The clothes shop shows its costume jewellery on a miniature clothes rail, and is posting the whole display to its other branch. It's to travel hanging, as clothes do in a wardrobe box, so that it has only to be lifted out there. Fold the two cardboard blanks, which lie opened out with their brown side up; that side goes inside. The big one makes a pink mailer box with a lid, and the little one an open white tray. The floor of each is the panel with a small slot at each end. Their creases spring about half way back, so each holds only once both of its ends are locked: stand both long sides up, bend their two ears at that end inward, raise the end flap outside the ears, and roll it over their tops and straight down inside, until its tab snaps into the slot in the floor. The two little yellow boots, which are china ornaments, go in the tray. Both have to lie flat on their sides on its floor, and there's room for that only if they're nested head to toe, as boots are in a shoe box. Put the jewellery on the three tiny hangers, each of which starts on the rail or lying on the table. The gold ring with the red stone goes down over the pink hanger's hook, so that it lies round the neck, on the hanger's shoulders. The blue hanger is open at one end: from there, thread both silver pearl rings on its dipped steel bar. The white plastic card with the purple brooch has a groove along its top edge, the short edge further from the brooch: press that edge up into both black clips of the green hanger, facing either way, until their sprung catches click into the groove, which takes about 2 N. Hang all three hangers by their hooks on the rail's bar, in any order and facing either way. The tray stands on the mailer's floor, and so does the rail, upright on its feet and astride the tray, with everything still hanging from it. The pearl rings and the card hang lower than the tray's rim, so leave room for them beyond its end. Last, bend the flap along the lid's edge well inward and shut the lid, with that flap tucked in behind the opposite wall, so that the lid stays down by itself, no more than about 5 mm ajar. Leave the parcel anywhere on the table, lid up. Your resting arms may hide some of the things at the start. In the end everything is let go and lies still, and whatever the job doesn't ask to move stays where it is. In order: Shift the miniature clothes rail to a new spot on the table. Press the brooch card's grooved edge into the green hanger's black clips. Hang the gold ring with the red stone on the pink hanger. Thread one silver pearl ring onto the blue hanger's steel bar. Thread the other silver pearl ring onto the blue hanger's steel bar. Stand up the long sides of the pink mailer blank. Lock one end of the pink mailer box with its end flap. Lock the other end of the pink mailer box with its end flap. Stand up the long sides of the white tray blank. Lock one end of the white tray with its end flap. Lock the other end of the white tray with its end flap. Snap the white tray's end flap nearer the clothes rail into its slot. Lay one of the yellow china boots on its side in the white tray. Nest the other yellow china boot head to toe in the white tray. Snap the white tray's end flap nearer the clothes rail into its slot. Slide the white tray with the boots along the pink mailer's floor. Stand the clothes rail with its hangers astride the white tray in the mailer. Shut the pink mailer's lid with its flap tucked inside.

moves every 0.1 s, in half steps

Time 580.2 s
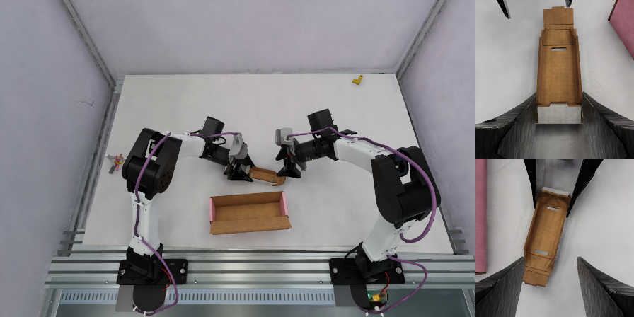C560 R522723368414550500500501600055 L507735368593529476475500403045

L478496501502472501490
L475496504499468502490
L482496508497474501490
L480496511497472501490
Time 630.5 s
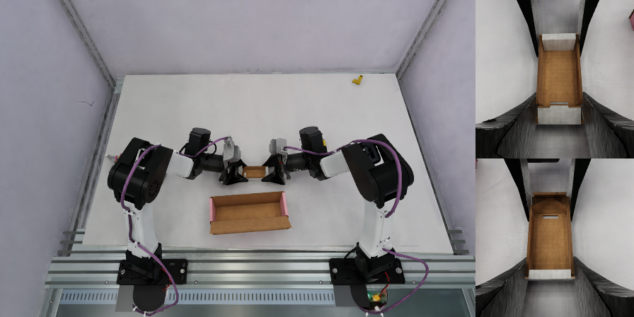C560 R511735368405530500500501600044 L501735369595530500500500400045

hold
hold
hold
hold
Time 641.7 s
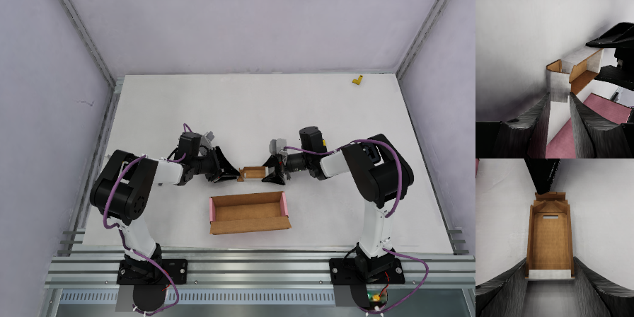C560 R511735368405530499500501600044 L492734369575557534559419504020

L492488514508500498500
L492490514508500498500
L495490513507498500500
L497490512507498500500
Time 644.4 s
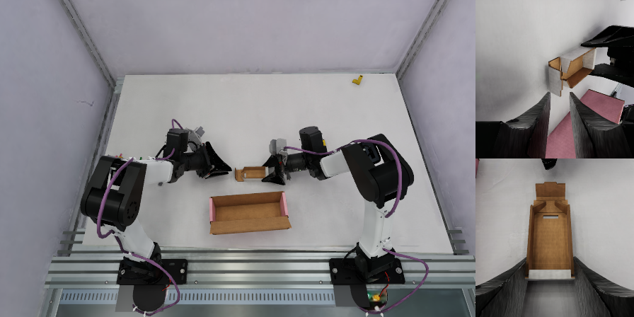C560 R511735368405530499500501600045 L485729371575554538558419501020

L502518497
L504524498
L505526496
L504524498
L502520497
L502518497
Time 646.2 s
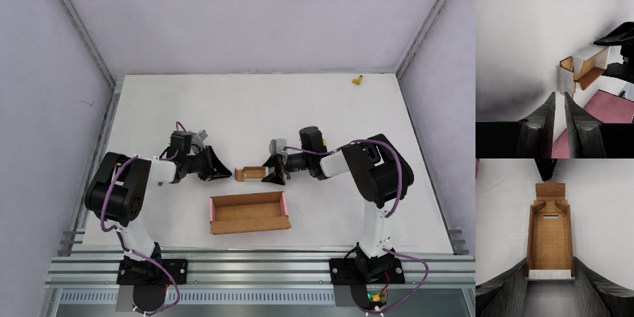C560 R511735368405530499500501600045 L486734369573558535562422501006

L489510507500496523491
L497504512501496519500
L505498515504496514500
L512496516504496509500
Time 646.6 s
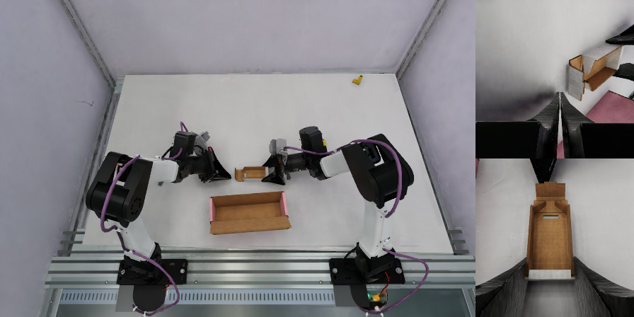C560 R511735368405530499500501600045 L486736369570563534567426501000

L514496515503494506500
L516494516502494504500
L518492520502492501500
L513492521503492499500
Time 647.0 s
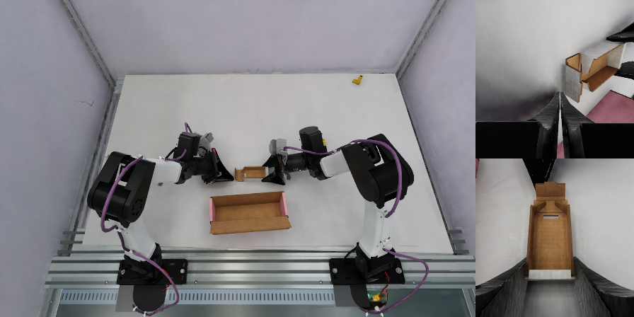C560 R511735368405530499500501600045 L488737367569564533568427499000

L512488523502492497500
L509486524502492497500
L510484522501492494500
L511482520501492494500
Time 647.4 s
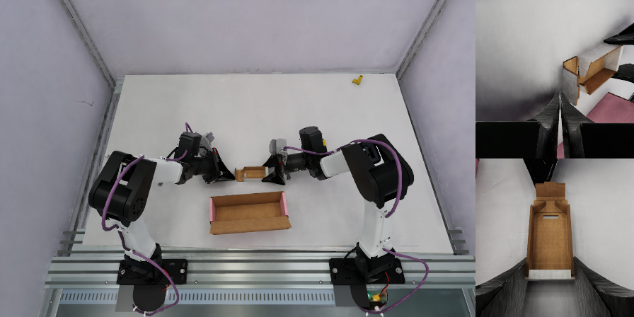C560 R511735368405530499500501600045 L489736368570563534567426500000

L514480520502494492500
L516480516502494489500
L519478516501494487500
L520478514502496485500
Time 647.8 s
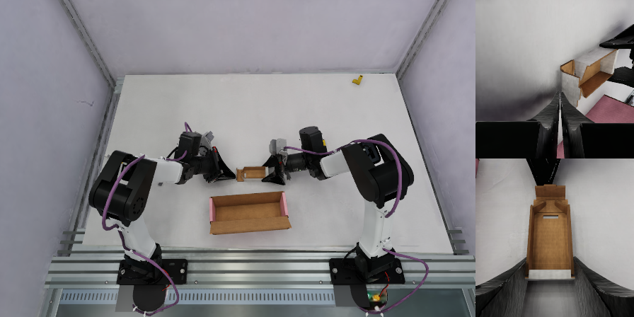C560 R511735368405530499500501600045 L490736369570562535565424501000

L518478513501498487500
L516482509502498489500
L510486506500498493500
L509490505499498495500
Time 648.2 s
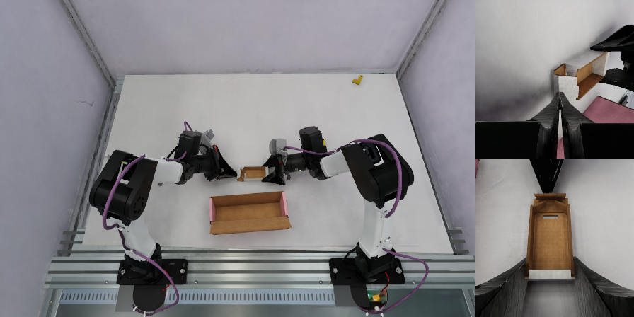C560 R511735368405530499500501600045 L491734370572559536563422500000

L508492502
L507494504
L505494503
L505496503
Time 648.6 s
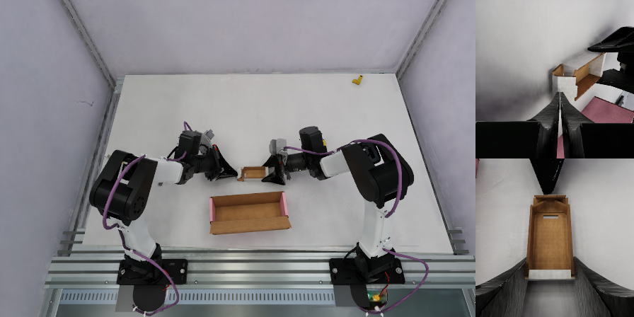C560 R511735368405530499500501600045 L491734370573558536562421502000

L503496502
L503496502
L503498502
L503498502
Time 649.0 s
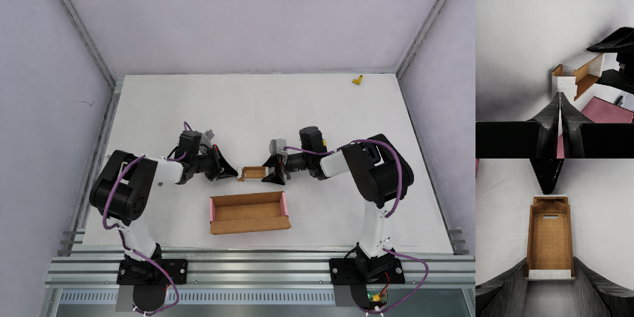C560 R511735368405530499500501600045 L492733370573558536561421502000

L501498503
L501498503
hold
hold
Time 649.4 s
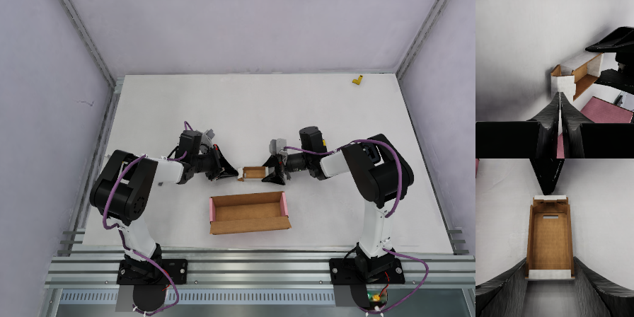C560 R511735368405530499500501600045 L492733370573558536561421501000

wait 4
L500500500
L504500500501498498500
L506498501
L509498501500498496500
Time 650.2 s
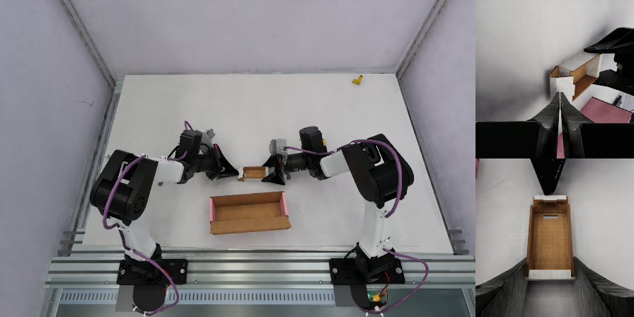C560 R511735368405530499500501600045 L492733371574557536561421502000

L511498502
L513500501
L513500501502500497500
L513502501
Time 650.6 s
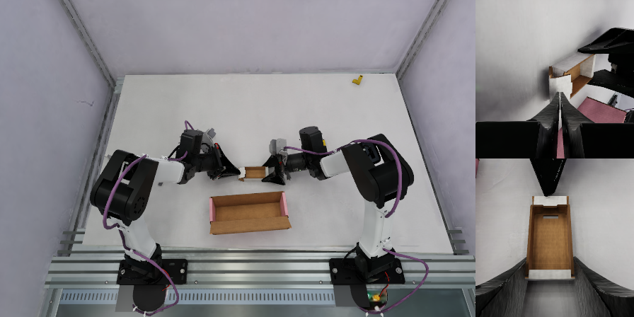C560 R511735368405530499500501600045 L494731371575555536559419501000

L509506501
L504510500
L497512501
L496514500
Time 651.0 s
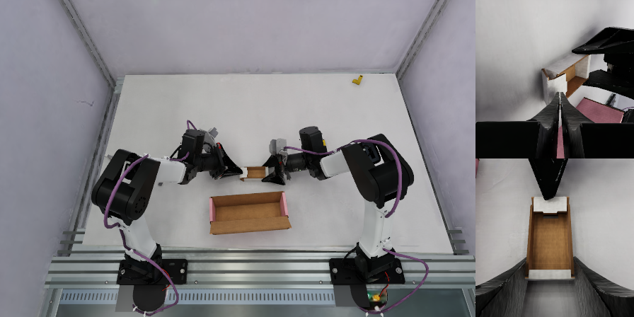C560 R511735368405530499500501600045 L496731371576554536558418500000

L496514500
L493514500
L493514500
L494514499
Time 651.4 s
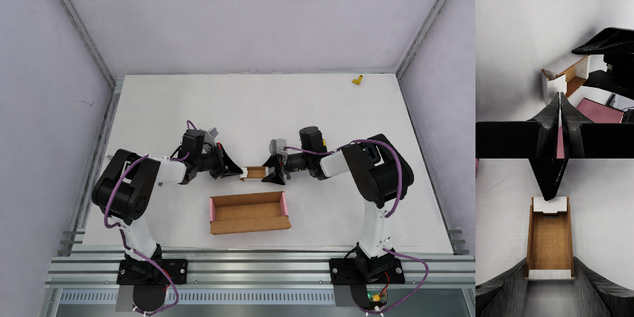C560 R511735368405530499500501600045 L496731371576553536557418500000

L494512499
L494512499
L495512497
L495512497
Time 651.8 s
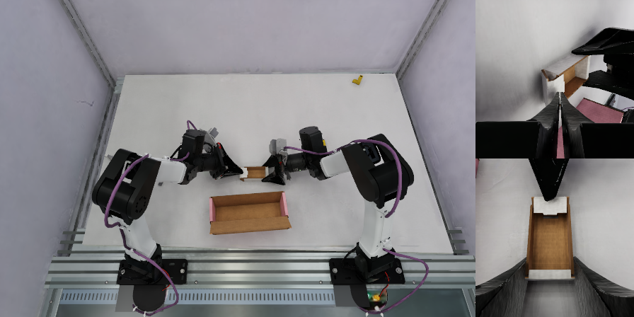C560 R511735368405530499500501600045 L496731371576553536557418500000

L495510497
L495510497
L488508497
L483504497
L479500497
L477498496
L469498493
L459498495
L453496493
L448496493
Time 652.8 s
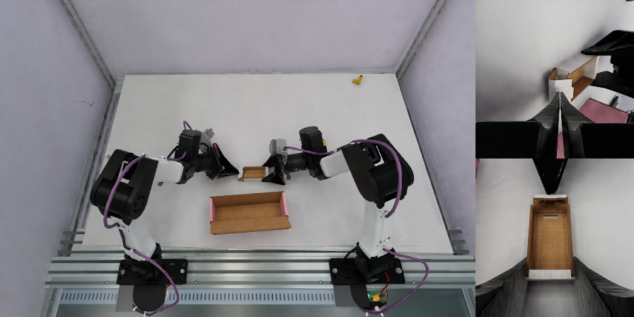C560 R511735368405530499500501600045 L491733371574557537560420503000

L465490493501504498514
L486476496507506492509
L497470498508508491515
L499470497509508489505
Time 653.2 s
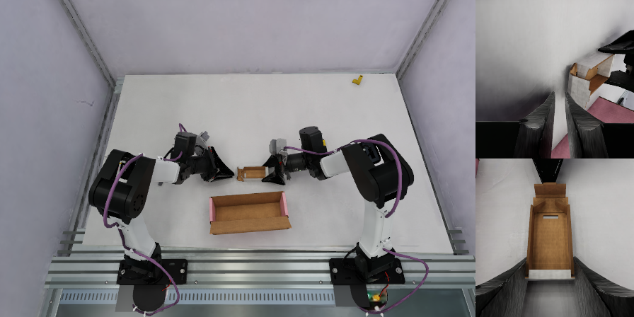C560 R511735368405530499500501600045 L488735370572559537562422506012

L500472500509508489513
L496476500508506491509
L503478499507506492507
L505482499506504494500
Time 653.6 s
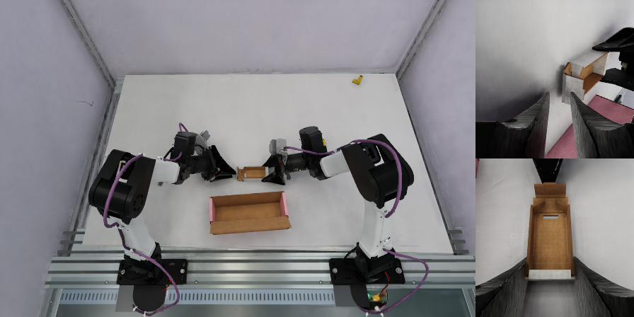C560 R511735368405530499500501600045 L489734370574557536560420504022

L509484501506504494500
L514484499506504494500
L519484499504504493500
L521484500504504493500
L519484499504504493500
L514484499501504494500
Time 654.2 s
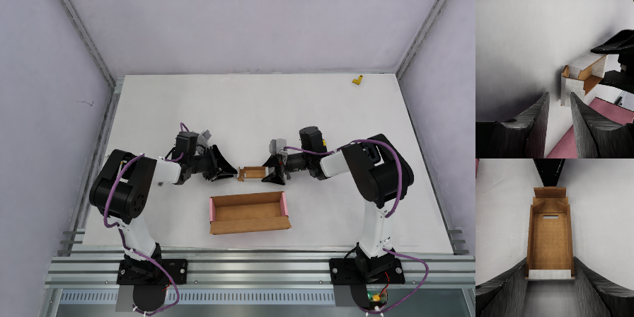C560 R511735368405530499500501600045 L490734371573557537560420503022

L513484498501504494500
L511484497501504494500
L511484497501504494500
L511484497501504494500
L511486497501504494500
